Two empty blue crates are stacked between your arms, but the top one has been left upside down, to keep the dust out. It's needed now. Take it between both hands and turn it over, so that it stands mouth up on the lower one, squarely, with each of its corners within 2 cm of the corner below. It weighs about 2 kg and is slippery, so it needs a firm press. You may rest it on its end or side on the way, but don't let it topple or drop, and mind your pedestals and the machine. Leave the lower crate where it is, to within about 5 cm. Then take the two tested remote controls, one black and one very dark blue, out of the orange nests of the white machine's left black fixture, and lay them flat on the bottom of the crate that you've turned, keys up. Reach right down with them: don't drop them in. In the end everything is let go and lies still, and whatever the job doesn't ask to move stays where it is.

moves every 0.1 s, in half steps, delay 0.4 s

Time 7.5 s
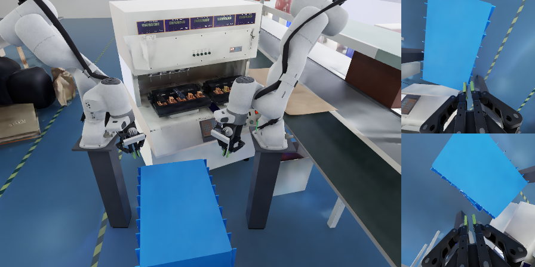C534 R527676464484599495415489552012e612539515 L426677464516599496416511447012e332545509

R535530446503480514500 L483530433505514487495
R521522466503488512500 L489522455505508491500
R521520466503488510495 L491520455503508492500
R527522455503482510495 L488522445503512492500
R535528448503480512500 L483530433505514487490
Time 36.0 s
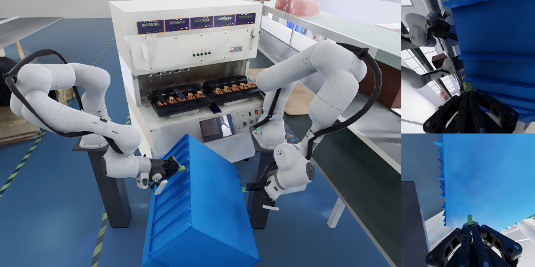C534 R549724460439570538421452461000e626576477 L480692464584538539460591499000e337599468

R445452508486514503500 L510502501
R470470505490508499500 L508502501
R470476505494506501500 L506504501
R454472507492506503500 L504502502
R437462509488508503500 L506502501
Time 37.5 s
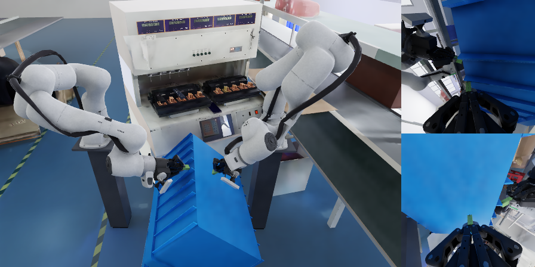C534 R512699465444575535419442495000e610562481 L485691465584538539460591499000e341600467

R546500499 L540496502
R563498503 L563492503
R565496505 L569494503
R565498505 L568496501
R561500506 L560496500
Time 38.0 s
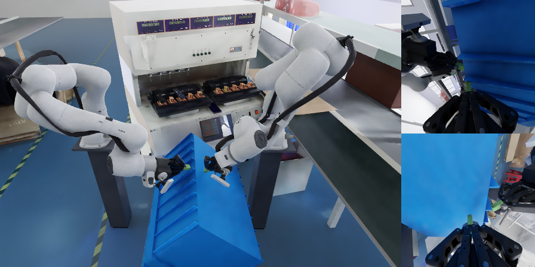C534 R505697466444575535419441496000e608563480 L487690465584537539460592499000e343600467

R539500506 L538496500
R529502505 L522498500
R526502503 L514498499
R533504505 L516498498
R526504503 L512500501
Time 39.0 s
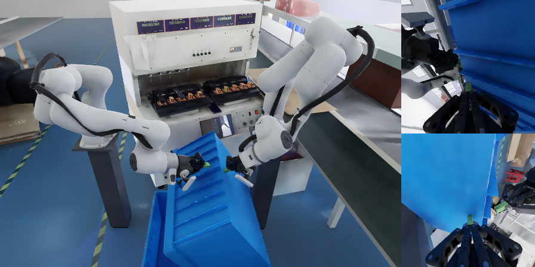C534 R527698467443574535419441496000e620558488 L508689466584538539459591499001e359603465

R516502502 L492490501
R510502503 L494492501
R504500504 L496496500
L496498500
L496498500
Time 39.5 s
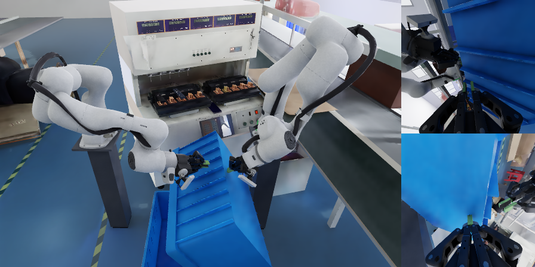C534 R530699467444575535419441496000e622558489 L506687466584538538459591499014e358602465

L496498500
hold
hold
hold
hold
hold
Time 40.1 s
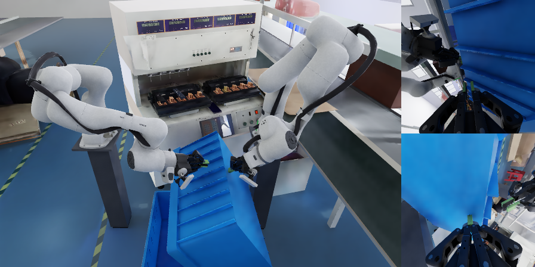C534 R531699467444575535419441496000e622558489 L506686466584538539459591499014e356602465

L472510499499500494508
L443518496499500490508
L435520495503500486506
L439518494503500486507
L447522497501500486507
L452522499499500488507
L445524496500502484508
L441528494500502484508
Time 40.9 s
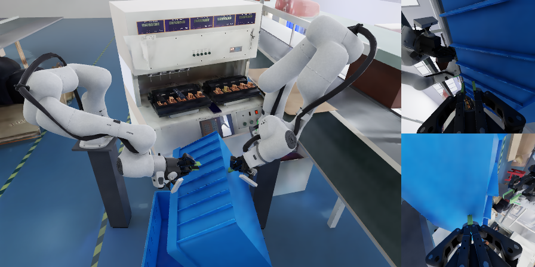C534 R531699467444575535419441496000e622558489 L495689465587532539466594499022e346607466

L449526497500502484506
L449528495500500484507
L449530495500500482507e467526515
L451532495500502484505e475520513
L453534493500504482506
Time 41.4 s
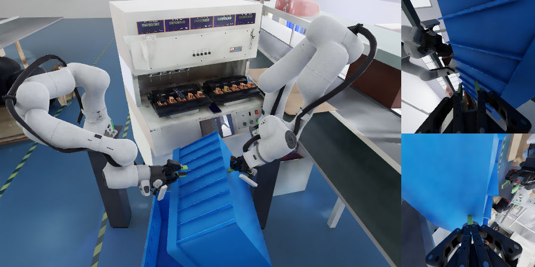C534 R531699467444575535419441496000e622558489 L480696464590520538478598500037e331617469

L455536497500502480506
L455538497502502480506
L453544495502502480506e495536511
L457544496500502478506e510528503
L467544495500502480505
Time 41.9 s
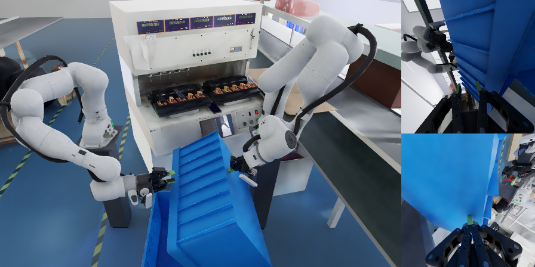C534 R531699467444575535419441496000e622558489 L467703463593506536493600500047e322624473

L472552497502502478505
L470556499501504474505e533564507
L474550499502502478500e547540491
L500550496501502476500
L528550497501500472500
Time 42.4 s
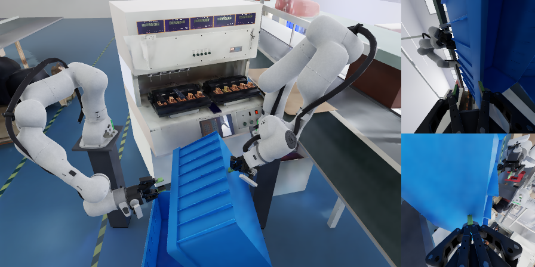C534 R531699467444575535419441496000e622558489 L456714462593488534512599502057e322635476

L551536503499500474500e683520463
L565504503496500482500e635514486
L559484504501500490500
L512496499
L508496499
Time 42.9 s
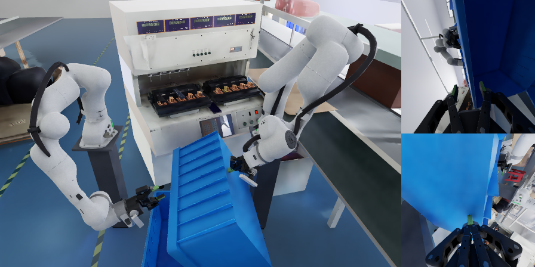C534 R531699467444575535419441496000e622558489 L454726462589465530536593503062e339645473

L525490505
L533488509
L525492505
L512496503
L519494506500500500491
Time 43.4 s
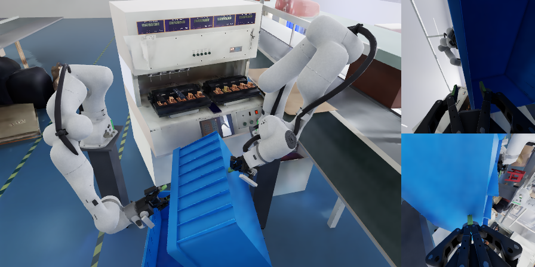C534 R531699467444575535419441496000e622558489 L464723461586459530543590503062e357646471

L529490505500500500491
L523494506500500502460
L509502505500500502460
L496504502500500502460
L496504504500500500460
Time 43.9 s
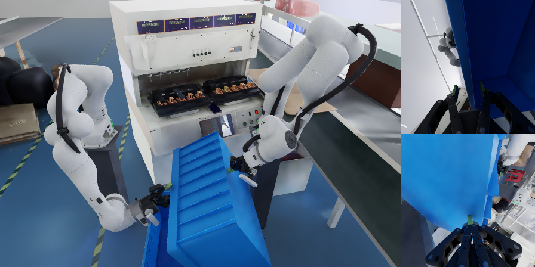C534 R531699467444575535419441496000e622558489 L469720462586458530543590503056e359644470

L501502506500498500468
L501500506502498500477
L500498502502498500484
R498500496 L500502500500498502485
R498500496 L500502500500498502485
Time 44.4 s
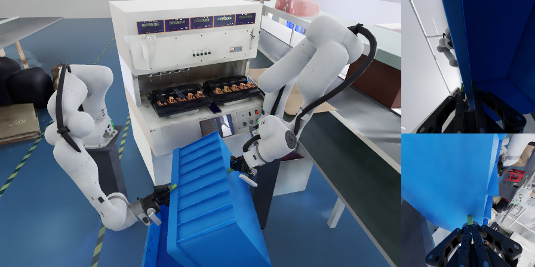C534 R531699467444575535419441496000e622558489 L471719462586459529542591502023e360643470

hold
hold
L500504502
L500504502
L500504502
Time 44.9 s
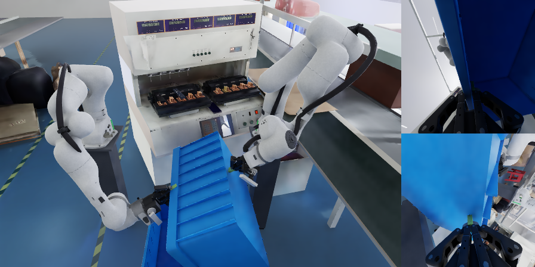C534 R531699467444575535419441496000e622557490 L471719462586459530542591503016e360643470

L500504502
L500504502
L500504502
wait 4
R515486490500500500514 L498500502
R534472482 L496496502
R550462477500500498507 L480494502
R552462480 L462492500500502502490
R542464480 L434492499
R542464476498500498505 L419490496500502500490
R529478485498500498505 L443490496
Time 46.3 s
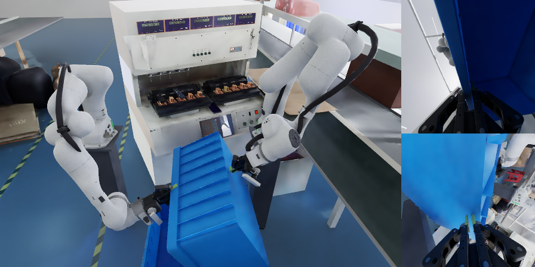C534 R535695465444575535419441496013e623555493 L472719462586460530541591503016e360642470

R523482490500500498509 L447490495500502500490e450488499
R523480486500500498506 L443490498e444486502
R530476479 L429490497500502500490
R528474481500500496506 L419488496502504500490
R526474479500500496506 L427486498500504502490
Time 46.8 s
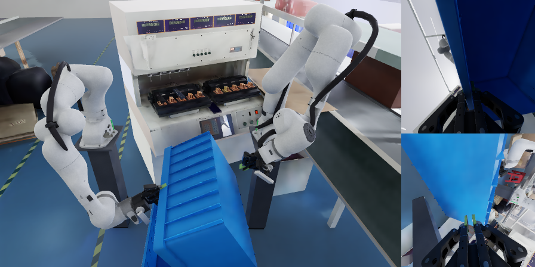C534 R544688459445576534418443497016e623548502 L459718462587462530539592503016e352637468

R526474479 L438486498e443480508
R526474477500500496505 L429488497500502502490e429484513
R526474475497500494505 L423488498500504502490
R524476479497500494500 L434490499500504502490
R524474475499498494507 L439488496499500506490e449474513
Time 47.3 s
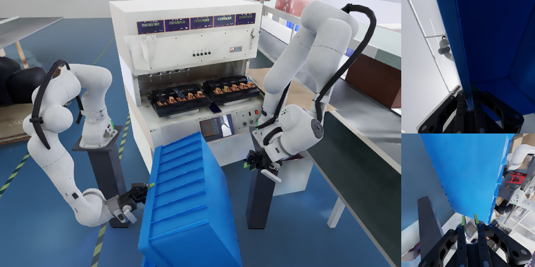C534 R549683454447578532417444497027e621545506 L445717463589464529537593502016e342633468

R525470467499498494507 L441486496499500508490e444472518
R528464459497500492511 L447486497499502510490
R526464459497500490506 L460486500501502512490
R522468461497498490511 L516486500500500516490e482460504
R522468460497498490506 L556488500498500518490e494464501
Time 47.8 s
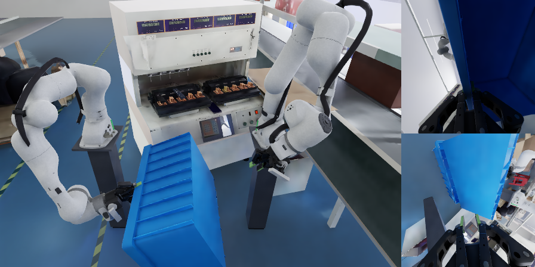C534 R554676447450581530415448497036e617542510 L428716462591470529531595501016e328627471

R520470460497498490511 L570492501498502516490
R518472460497500490506e498500498 L560498498499502512490
R513482474499500492506e502502496 L540502498501502508490
R507492491 L548504497499504510490e506500497
R504500504 L552506497497504512490e506500497
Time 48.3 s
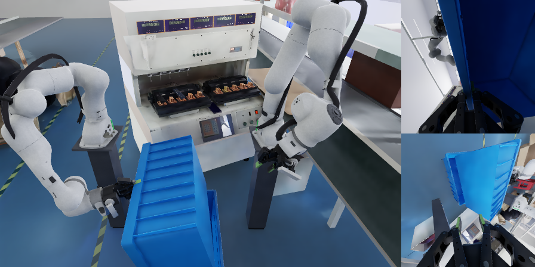C534 R559667435456586526411454498051e613540512 L430712463594482530518598501015e321617473

R506502501 L536506494499504508490
R506500499 L530506495499502506490
R506500499 L527506493499504508490
R504500502 L523498494499504510490
R504500502 L511490493499502510490
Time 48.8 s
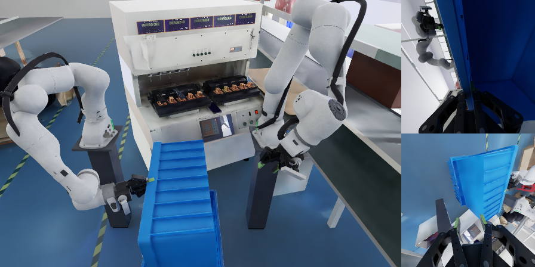C534 R560664431459588525409458498058e613540511 L445711464595492530508600501015e325614471

L493478493499502508490
L493466493499504506490
L491452493501504506490
L491444495503502506490
L493444495501502508490
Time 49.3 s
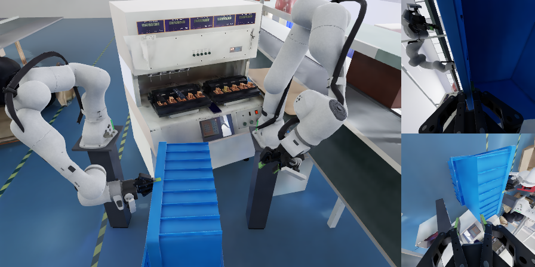C534 R561664430459588525409458498058e613540511 L451711464595501530499600501015e329609470

L493446495501502510490
L496446496501502512490
L494446499501502512490e494434523
L494450499501502512490e497438524
L496454498501502512490
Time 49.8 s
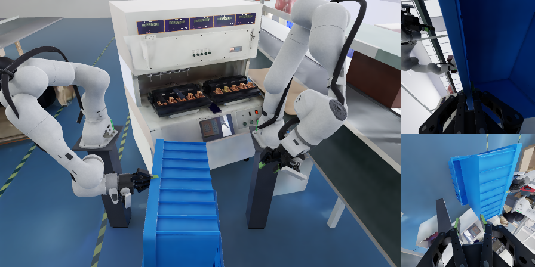C534 R561664431459588525409458498058e613540511 L448706463595514529486599499015e329596471

L498458496501502512490
L502460498501502514490
L504464500501500514490
L504466502501500514490
L508468501501500514490
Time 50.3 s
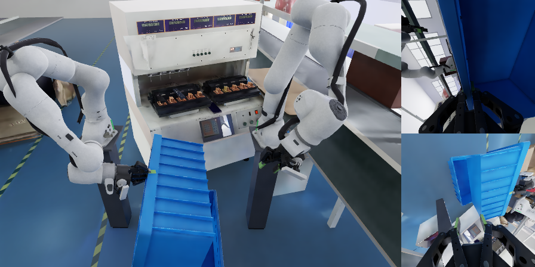C534 R561664431459588525409458498058e613540511 L446698463591529529470595499015e331580476

L510470501501502514490
L512472501501502512490
L514472501501502510490
L514474501503500508490
L516472502503500506490
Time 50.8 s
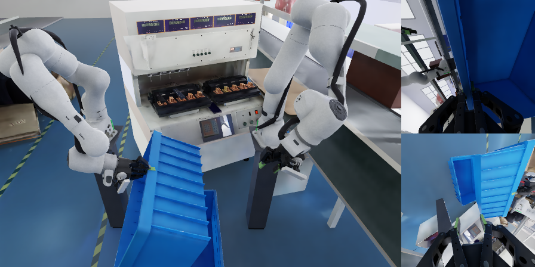C534 R561664431459588525409458498058e613540511 L445694463585544528455589498015e337568481

L516470500502498504490
L518468500502498500490
L518468500
L500500500500500500490
hold
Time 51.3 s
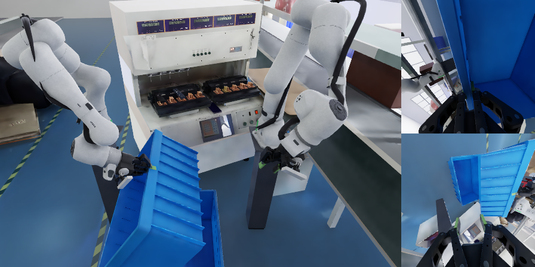C534 R561664431459588525409458498058e613540511 L446693463578557527441581498015e345560485

L496508500
L496508500
L496508500
L504506500
L512502499500502500490
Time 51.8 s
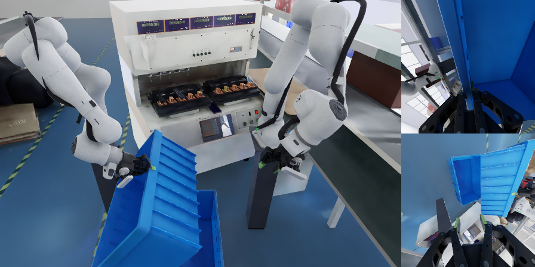C534 R561664431459588525409458498058e613540511 L445694462575560527438578498015e348559486

L530506499500502502490
L544508499500502504490
L562512500501502508490
L568516499501502510490
L546514499
L544516497501500508490
L548518497501500512490
L556522498502500516490
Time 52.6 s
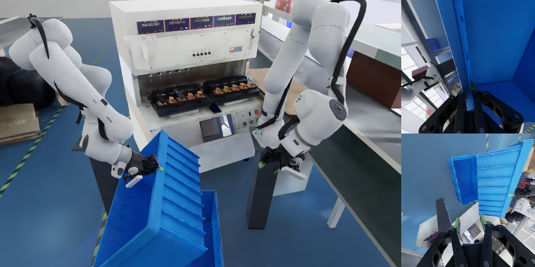C534 R561664431459588525409458498058e613540511 L455695463572564526434575498015e354560484

L560526498500500516490
L554526496502500516490e564516501
L560528496500500518490
L536520496499500512490
L532522495501500512490
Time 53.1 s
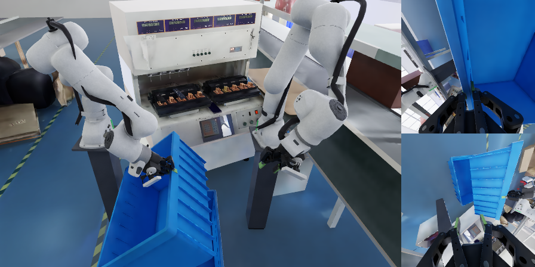C534 R561664431459588525409458498058e613540511 L469698464565572526426567498015e367563483

L538524496503500514490
L562534498500500520490
L569538503496502521490
L561536504496502519490e566536517
L555534502496502519490e556538514
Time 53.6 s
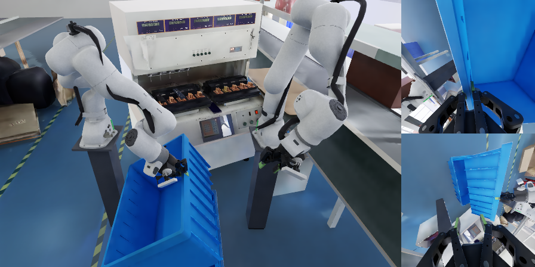C534 R561664431459588525409458498058e613540511 L483704464554580526417556498015e385566486

L557536502494504517490
L557538502490504517490
L551536503489504513490
L549538503489504511490e537546510
L548540501489504511490e519556488
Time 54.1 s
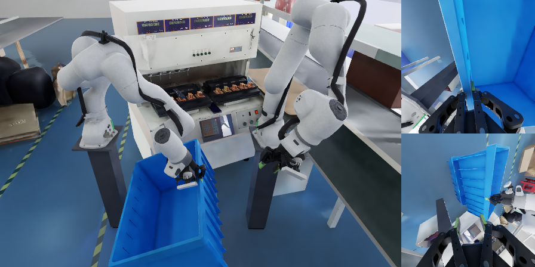C534 R561664431459588525409458498058e613540511 L499714463540590519409541498015e403575491

L542534500489504511490
L542538500489506509490
L544542499487506511490
L536534498491504509490
L536536498491502509490
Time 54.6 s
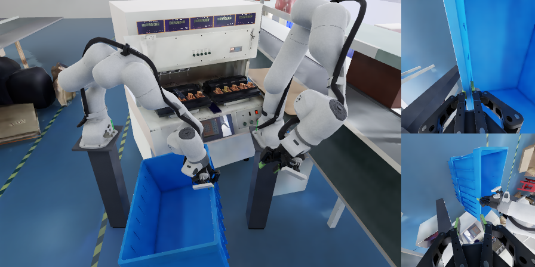C534 R561664431459588525409458498058e613540511 L512724464530595507405531497015e416586497

L534540498491502509490
L542550498489504511490
L538548498493504511490
L518526496497502508490
L512520497499500506490
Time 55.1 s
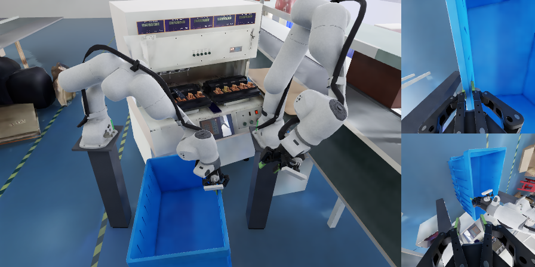C534 R561664431459588525409458498058e613540511 L522733464523597496403523496017e421600498

L512522497499500506490e496550496
L514526497499502508490e496562498
L512522497501502506490
L506516497
L504514498503502506490
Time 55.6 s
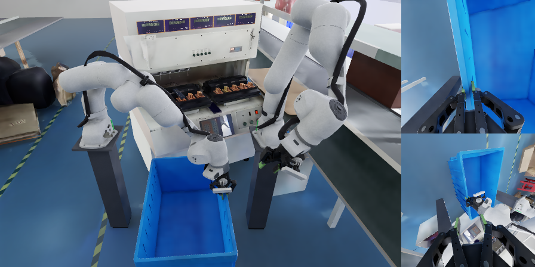C534 R561664431459588525409458498058e613540511 L530742464517598491401517496018e425615501

L504514498
L500500500500500500490
L500500500
L490492501
L490492501
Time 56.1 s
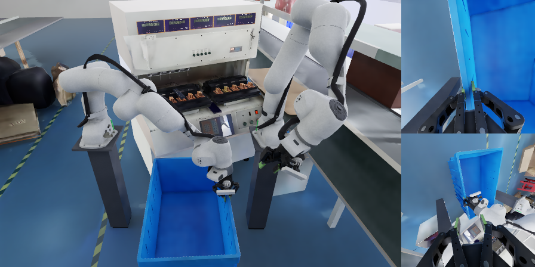C534 R561664431459588525409458498058e613540511 L532746464514598489401514496018e425624502

L490494501e500492496
L494500501
L494500501
L494500501
L496504500
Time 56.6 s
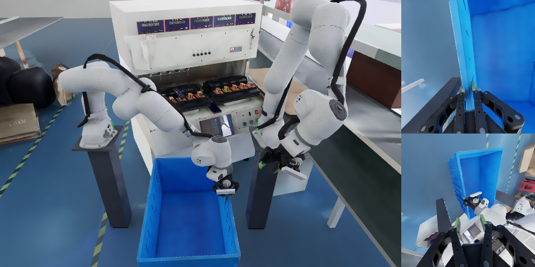C534 R561664431459588525409458498058e613540511 L532745464516598488401515496018e425622502

L496508502
L498512502
L498516502e491530493
L498516502e489532491
L496516502
L496516500502502502530
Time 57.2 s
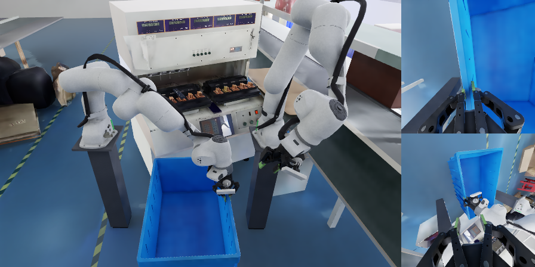C534 R561664431459588525409458498058e613540511 L532745464515598488401515496018e425623502

L496514500502502502530
L496514500502500502530
L496510500500498502524
L498504500500500502516
L496506500500500502507
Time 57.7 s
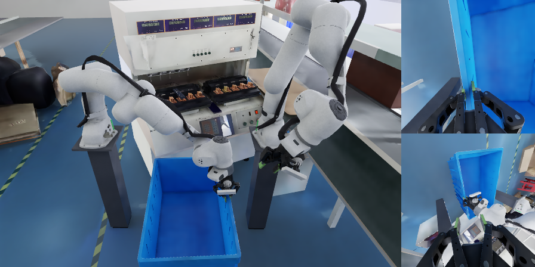C534 R561664431459588525409458498058e613540511 L533746464515598489401514496021e424626501

L496504498
L498502498
hold
hold
hold
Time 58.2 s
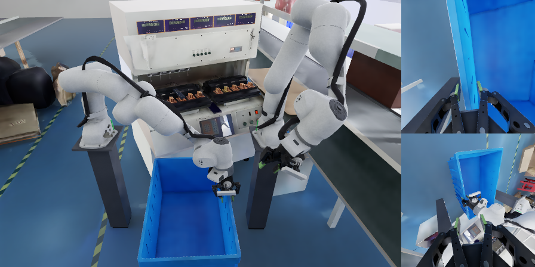C534 R561664431459588525409458498058e613540511 L533748464514598489401514496049e424627501

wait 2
L498486502500500500509
L496474504500500500509
L490450505500500500507
L486438505e478434458
R487520513499500494500 L466438506502500502500e462426448
R477540529499498490500 L448448503504500502500
R468552536497498486500 L440454502506500501500
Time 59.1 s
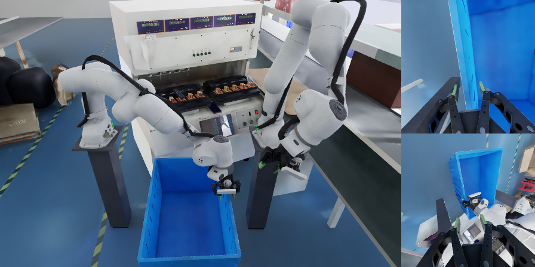C534 R561664431459588525409458498058e613540511 L533745465514598489401514496058e424625501

R484530518497500492500 L467470508
R488526515499500492500 L462478504502500502500
R484536522499498490500 L446484502504500504500
R469550531499498488500 L425476498506500503500e443454460
R480534518499498494500 L451478497e454470467
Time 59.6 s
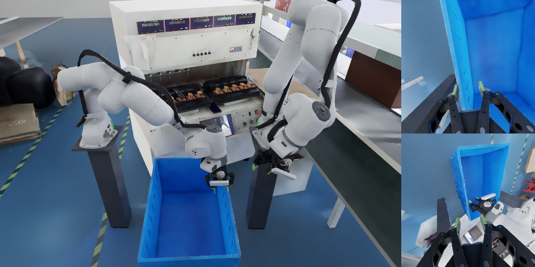C534 R557671436464590524407463498058e610540511 L524731465513599491401513496057e416607490

R485532514499498494500 L454488501504498502500
R484540520499498492500 L446492504504498504500
R469552531497500488500 L428482502506500503500
R480534518497500492500 L449482497
R487534513499498492500 L454490501504498502500
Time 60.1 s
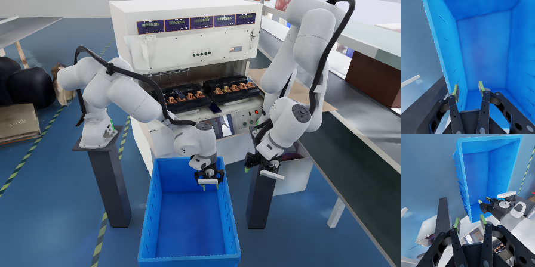C534 R552679442471593523404471497058e607540508 L510726465511599496401511497057e406596483

R484542520499498492500 L448496503504498504500
R471554527499500490500 L428492500507500505500
R482536518499500494500 L449490497
R487536511499498492500 L456492501506498501500
R486544516499498492500 L446496502506498501500
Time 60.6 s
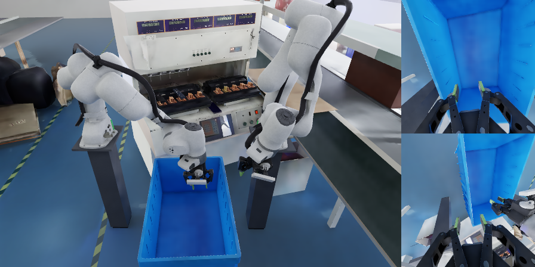C534 R547689448478595521402478497058e605542503 L496724464508600500400508497057e398590479

R473558527497500490500 L425494496506498503500
R484538516497500494500 L449494497
R491538511499498492500 L458498504504498502500
R488546515499498492500 L450502503504498504500
R474562523499500492500 L425502494506500503500
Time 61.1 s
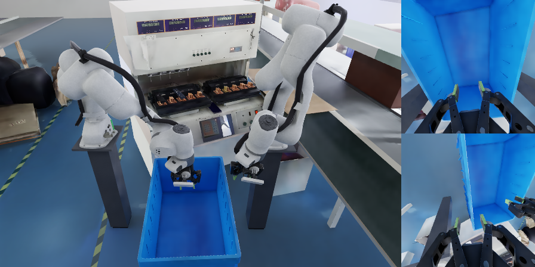C534 R542700454485597520401485497058e600547496 L480724463505600505400505497057e389585477

R483540512 L449498495
R494538505499500494500 L458502502504498502500
R493548511497498492500 L450508501504498504500
R480566522497498492500 L427510496506500503500
R483544512e483538468 L449504495
